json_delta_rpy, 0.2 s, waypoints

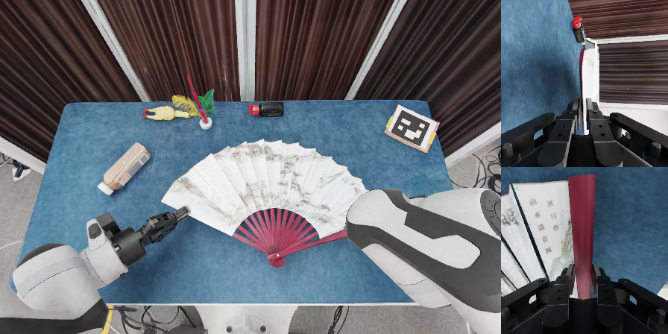R 381 -231 97, 9 26 -96, -94 -30 -17, 21. L 394 177 115, 64 -74 -20, 10 -18 98, 7. Camera 242 1 779, 39 3 -92, 6 -100 -1

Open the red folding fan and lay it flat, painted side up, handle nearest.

{"right": {"position": {"x": 0.1, "y": 2.2, "z": 1.1}, "rotation": {"roll": 0.1, "pitch": -0.1, "yaw": 0.1}, "grip": 0.00}, "left": {"position": {"x": 0.2, "y": 1.4, "z": -0.1}, "rotation": {"roll": 0.1, "pitch": 0.2, "yaw": 0.2}, "grip": 0.04}}
